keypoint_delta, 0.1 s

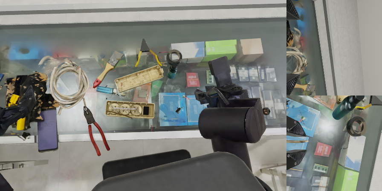R 213 830 206, -12 92 38, 95 0 31, 28. L -349 631 181, 9 56 82, 99 3 -14, 103. Camera 867, 0 97 22, 100 0 0

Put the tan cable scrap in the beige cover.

R500504495496500499505500502
